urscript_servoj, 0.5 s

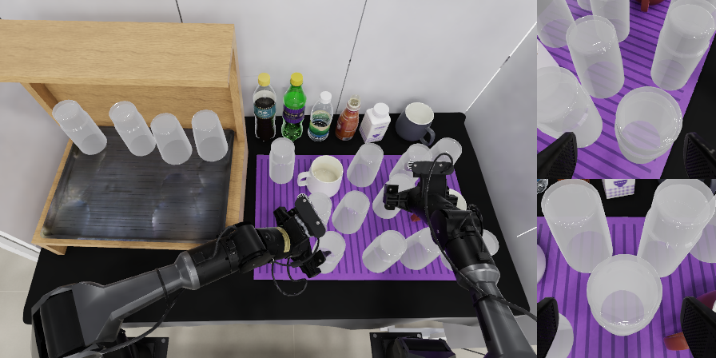R joints -4 70 -48 0 30 -1, 332 -318 169, 67 -2 -74, -4 -100 0, 81. L joints -64 94 -76 0 33 3, 216 -99 185, 29 -61 -73, -90 -43 0, 70. Camera -1 -5 865, 46 0 -89, -1 -100 -1
servoj([-0.0736, 1.2197, -0.8322, 0.0035, 0.5257, -0.0102]) # right
rq_move(50) # right
servoj([-1.1097, 1.6402, -1.3218, -0.0019, 0.5834, 0.0484]) # left
rq_move(77) # left

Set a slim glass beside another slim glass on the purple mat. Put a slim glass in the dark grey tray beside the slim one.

rq_move(52) # right
servoj([-1.1458, 1.6853, -1.3327, 0.0025, 0.5491, 0.0397]) # left
rq_move(79) # left
